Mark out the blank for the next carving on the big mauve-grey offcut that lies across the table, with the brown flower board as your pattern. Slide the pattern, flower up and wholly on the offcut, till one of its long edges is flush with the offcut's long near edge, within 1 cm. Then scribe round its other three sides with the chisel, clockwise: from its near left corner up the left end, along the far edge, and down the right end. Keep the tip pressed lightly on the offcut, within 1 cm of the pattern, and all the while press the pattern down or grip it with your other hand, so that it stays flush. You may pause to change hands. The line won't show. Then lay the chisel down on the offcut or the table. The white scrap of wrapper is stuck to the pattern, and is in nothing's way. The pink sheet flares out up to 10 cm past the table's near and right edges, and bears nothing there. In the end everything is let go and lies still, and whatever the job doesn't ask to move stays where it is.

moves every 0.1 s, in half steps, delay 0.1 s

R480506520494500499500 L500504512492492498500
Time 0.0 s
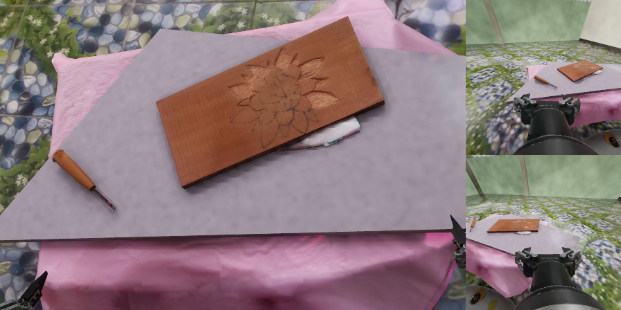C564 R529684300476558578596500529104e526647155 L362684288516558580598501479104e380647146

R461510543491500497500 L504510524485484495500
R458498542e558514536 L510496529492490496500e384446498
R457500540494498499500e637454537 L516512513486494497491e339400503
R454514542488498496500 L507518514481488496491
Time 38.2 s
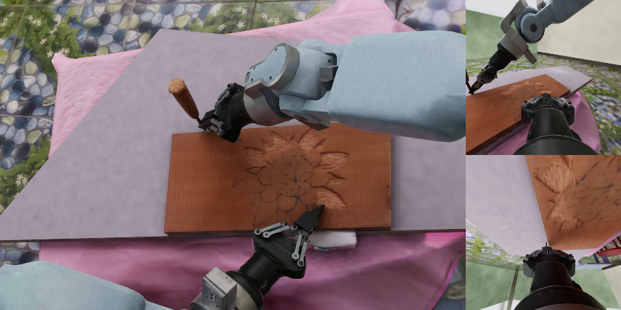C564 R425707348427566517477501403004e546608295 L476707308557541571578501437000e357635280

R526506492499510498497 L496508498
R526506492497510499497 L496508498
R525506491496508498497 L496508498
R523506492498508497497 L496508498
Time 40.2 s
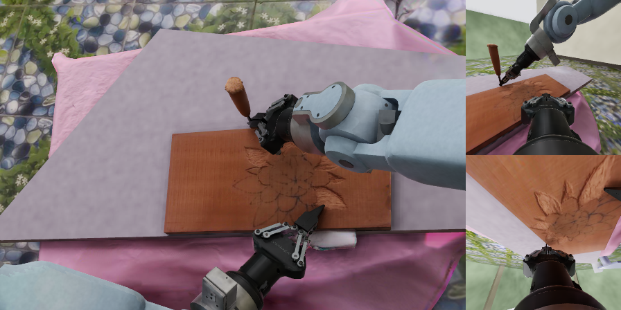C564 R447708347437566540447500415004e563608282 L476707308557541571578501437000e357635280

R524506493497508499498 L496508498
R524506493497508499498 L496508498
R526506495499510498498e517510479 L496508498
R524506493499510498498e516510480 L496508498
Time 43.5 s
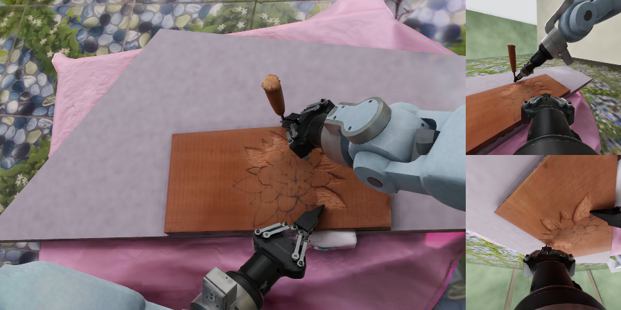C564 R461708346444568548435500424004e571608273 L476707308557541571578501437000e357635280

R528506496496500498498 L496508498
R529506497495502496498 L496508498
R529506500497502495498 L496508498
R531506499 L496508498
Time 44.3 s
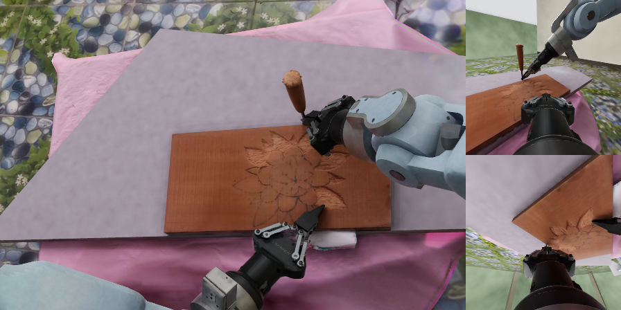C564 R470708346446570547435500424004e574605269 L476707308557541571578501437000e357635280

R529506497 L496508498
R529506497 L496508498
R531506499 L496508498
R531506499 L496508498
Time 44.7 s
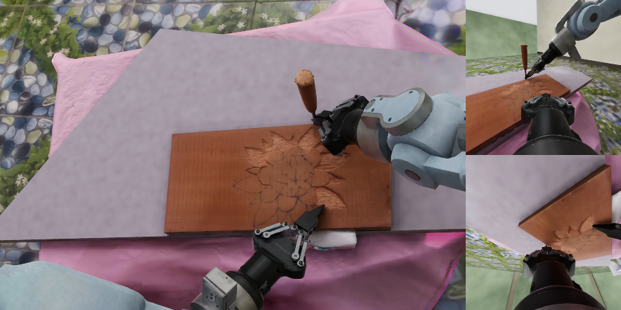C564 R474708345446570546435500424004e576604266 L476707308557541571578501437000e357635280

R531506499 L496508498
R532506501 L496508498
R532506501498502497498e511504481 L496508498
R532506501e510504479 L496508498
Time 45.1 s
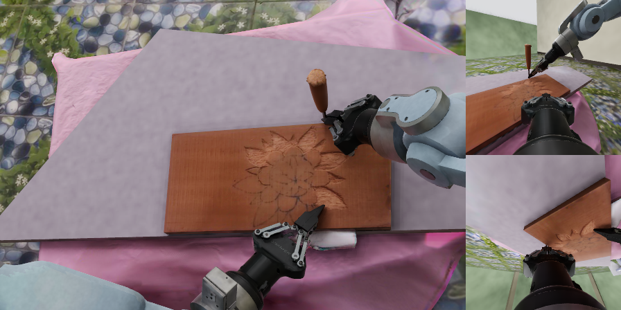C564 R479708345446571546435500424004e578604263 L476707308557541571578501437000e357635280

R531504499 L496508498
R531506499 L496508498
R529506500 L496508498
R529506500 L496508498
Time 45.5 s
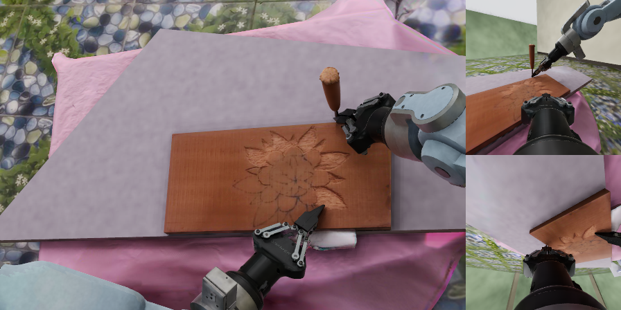C564 R483708345446571546435500424004e580604260 L476707308557541571578501437000e357635280

R531506499499504498498 L496508498
R533506500 L496508498
R532506498 L496508498
R531504499 L496508498
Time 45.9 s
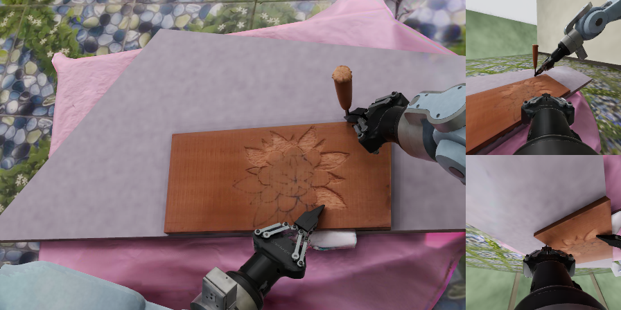C564 R487708344447571547434500425004e581603258 L476707308557541571578501437000e357635280

R532504501 L496508498
R532506501 L496508498
R532506501502502499498 L496508498
R531504499 L496508498
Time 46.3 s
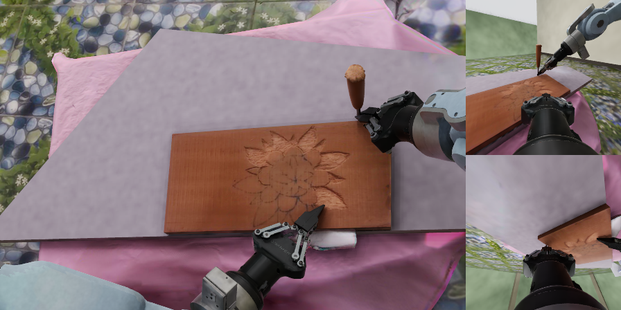C564 R492708344447570547434500425004e582602255 L476707308557541571578501437000e357635280

R531506499501502497498 L496508498
R528506498 L496508498
R529506497501502497498 L496508498
R532506498 L496508498
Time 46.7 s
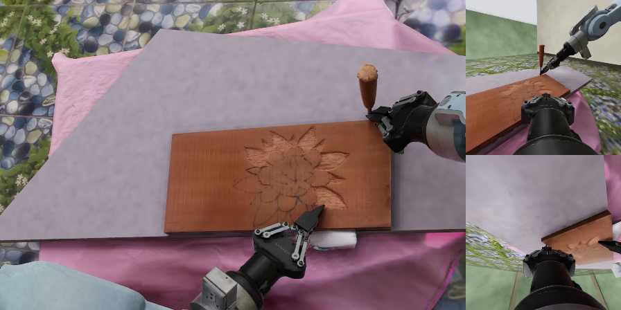C564 R496708344447570548434501425004e584601253 L476707308557541571578501437000e357635280

R532506498501502497498 L496508498
R531506499 L496508498
R531506499502502496498 L496508498
R531504499 L496508498
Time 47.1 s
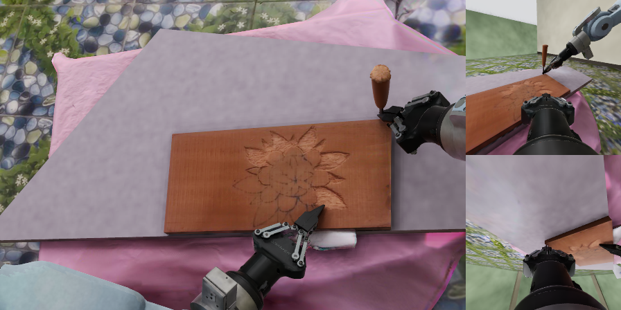C564 R500708344448570549434503425004e585600250 L476707308557541571578501437000e357635280

R528504498 L496508498
R522506497 L496508498
R521506498 L496508498
R522506500501502497498 L496508498
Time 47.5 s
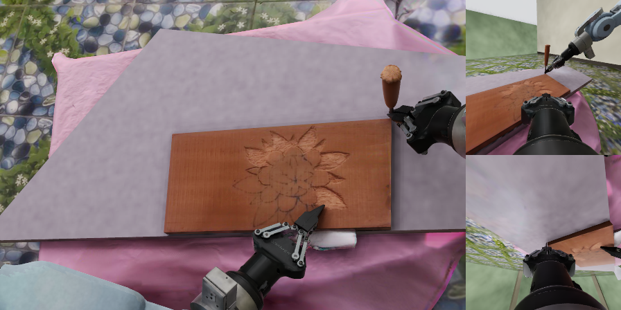C564 R503708344448570550433504426004e585600248 L476707308557541571578501437000e357635280

R514508496 L496508498
R507510493 L496508498
R504510492 L496508498
R504510492 L496508498
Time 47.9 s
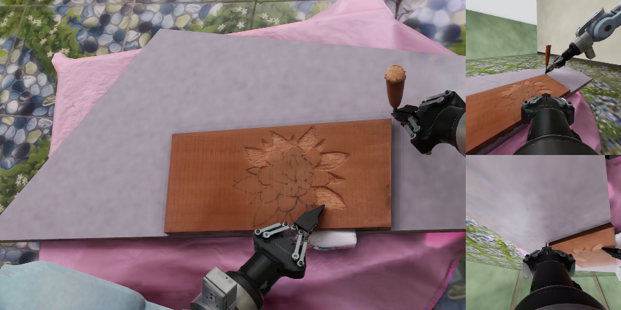C564 R504708344449570551433505426004e585600247 L476707308557541571578501437000e357635280

R504508492 L496508498
R504508492 L496508498
R504508492 L496508498
R504510492 L496508498
R504508492 L496508498
R504508492 L496508498
R504508492 L496508498
R504508492 L496508498
R504508492 L496508498
R504508492 L496508498
R503508493 L496508498
R502506489 L496508498
R499504484 L496508498
R496506476496498498498 L496508498
R493506471 L496508498
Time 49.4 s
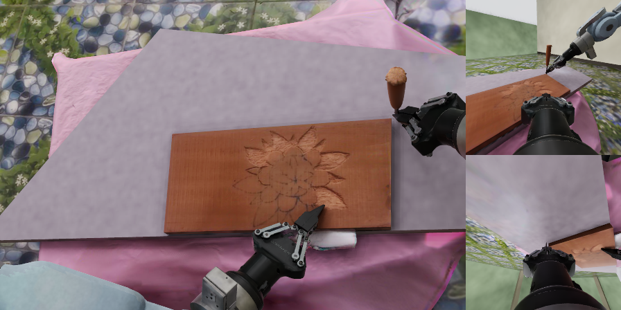C564 R505708343450570551433506426004e586599246 L476707308557541571578501437000e357635280

R492506467496496498498 L496508498
R491506465 L496508498
R491506465496496498498 L496508498
R489506464496496498498 L496508498
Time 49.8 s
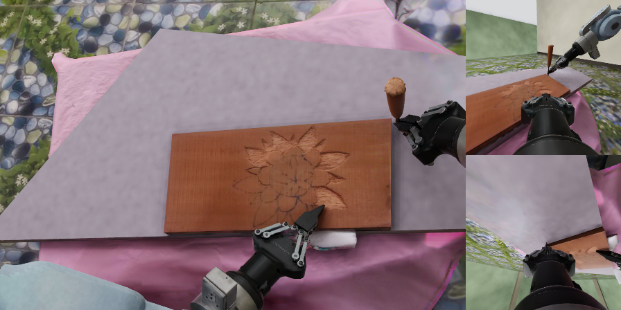C564 R505708338451571550434507425004e586599244 L476707308557541571578501437000e357635280

R489506464 L496508498
R489506464496496501498 L496508498
R490506463496496501498 L496508498
R490506463 L496508498
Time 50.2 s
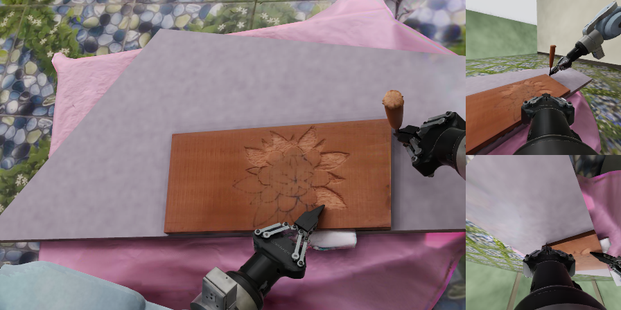C564 R504708334451572549435507424004e587598242 L476707308557541571578501437000e357635280

R489506462497496499498 L496508498
R487506463497494499498 L496508498
R489506462497494502498 L496508498
R490504463497496502498 L496508498
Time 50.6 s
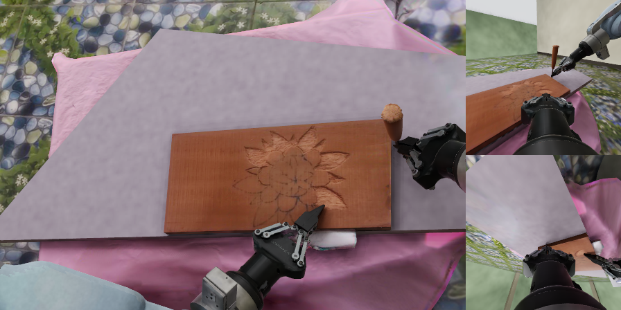C564 R504708329450572548437508423003e588597239 L476707308557541571578501437000e357635280

R490506463 L496508498
R489506464496496501498 L496508498
R487506463496496501498 L496508498
R489506462496496501498 L496508498
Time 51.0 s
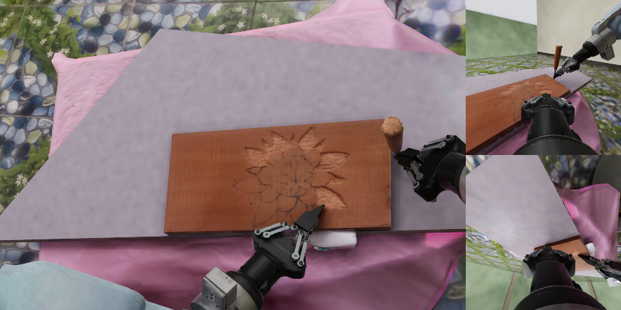C564 R503708325450572547438508422003e588597236 L476707308557541571578501437000e357635280

R489506462497496502498 L496508498
R490506463497496502498 L496508498
R490506463496496501498 L496508498
R489506462496494501498 L496508498
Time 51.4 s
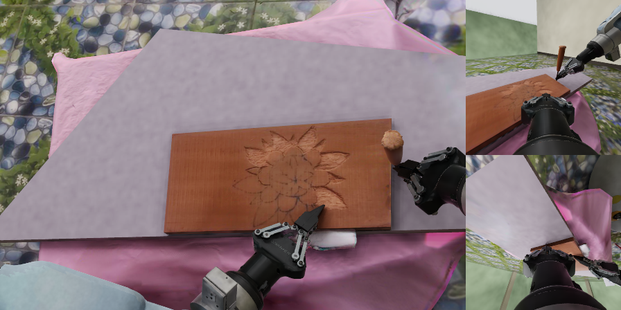C564 R503708320449572547439508421003e589596234 L476707308557541571578501437000e357635280

R489506462496494501498 L496508498
R489506462 L496508498
R489506462 L496508498
R489506462497496502498 L496508498
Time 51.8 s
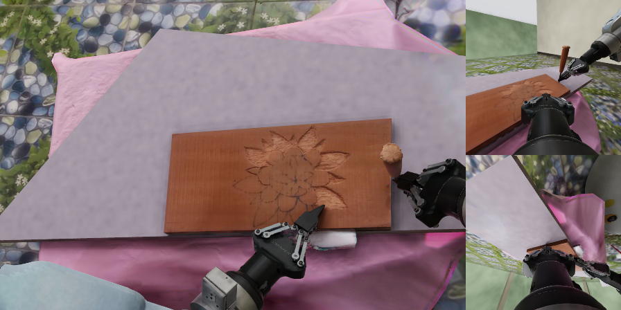C564 R502708316448573545441508420003e589595231 L476707308557541571578501437000e357635280

R492506462 L496508498
R492506462496496501498 L496508498
R490506463496496501498 L496508498
R489506462496496501498 L496508498
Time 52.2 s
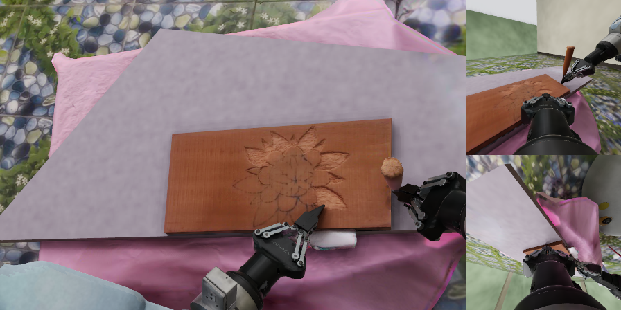C564 R502708311447572544442508419003e590594228 L476707308557541571578501437000e357635280

R491506461 L496508498
R491506461496496501498 L496508498
R492506462496494501498 L496508498
R492506462496496501498 L496508498
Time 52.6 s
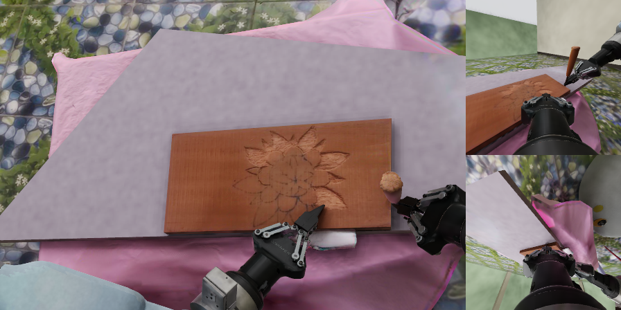C564 R501708306446573543444508417003e590593226 L476707308557541571578501437000e357635280

R490506463 L496508498
R491506465496496501498 L496508498
R492506469 L496508498
R492506474 L496508498
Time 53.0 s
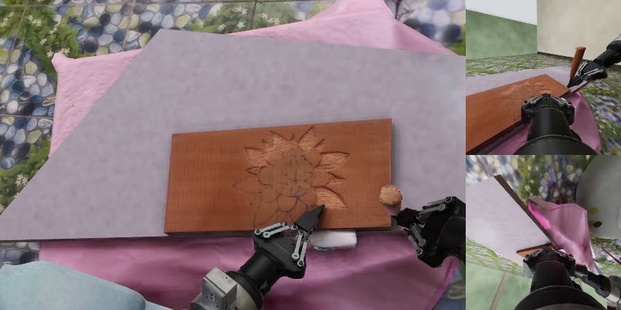C564 R500708303446573542445508417003e590593224 L476707308557541571578501437000e357635280

R492506474 L496508498
R495506477 L496508498
R499508484 L496508498
R503508491 L496508498
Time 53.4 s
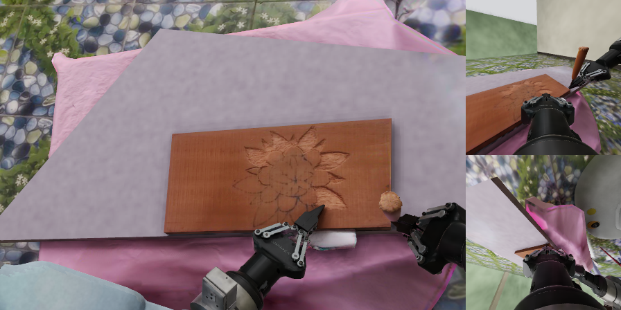C564 R500708301446573542445507417003e590592223 L476707308557541571578501437000e357635280

R504510492 L496508498
R504510492 L496508498
R504508492 L496508498
R503508491 L496508498
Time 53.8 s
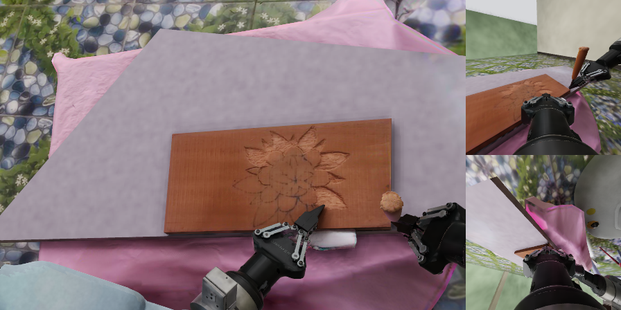C564 R500708301445572542446507416003e590592223 L476707308557541571578501437000e357635280

R503508491 L496508498
R502508492 L496508498
R502508492 L496508498
R504508492 L496508498
R504508492 L496508498
R502508492 L496508498
R502508492 L496508498
R504508492 L496508498
R504508492 L496508498
R502508492 L496508498
R497506488 L496508498
R492504484 L496508498
R491504479 L496508498
R492506477 L496508498
R493506478 L496508498
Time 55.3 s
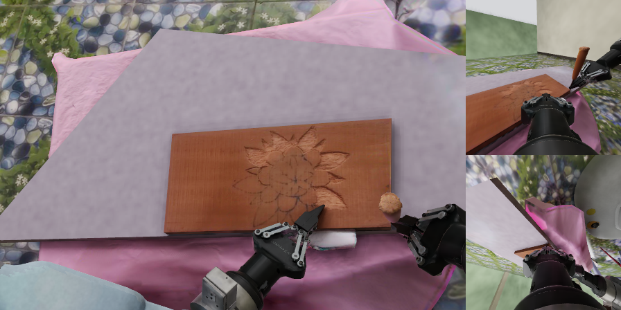C564 R500708300446573542445508417003e590592222 L476707308557541571578501437000e357635280

R494506480 L496508498
R497494485 L496508498
R501480490 L496508498
R512470521497502502498 L496508498
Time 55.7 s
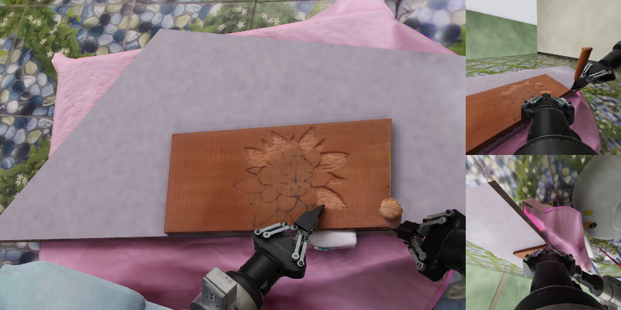C564 R501708296446575539446505416003e590592221 L476707308557541571578501437000e357635280

R513460556499506506498 L496508498
R520466578499510506498 L496506498
R525474582497512507498 L496502498
R521478572497508507498 L496502498
